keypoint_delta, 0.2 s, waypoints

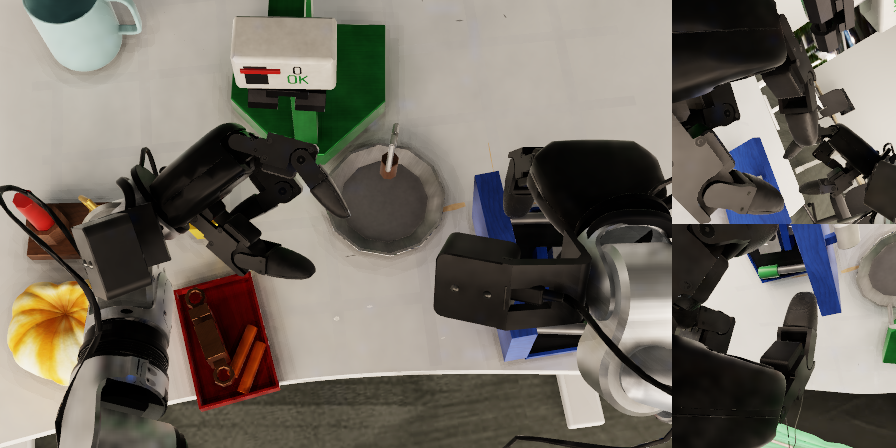R 152 620 216, -9 100 -3, -27 1 96, 42, tips 2 56 133, -1 109 128, -44 44 62. L -12 565 199, 87 24 -43, -48 57 -67, 39, tips 15 -57 131, 14 -102 134, -33 -36 59. Camera 777, 0 94 35, 100 0 0

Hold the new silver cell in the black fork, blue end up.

R548498507475497487479496511t500499500i500501500m500500500 L500500500497503496502497503t500500500
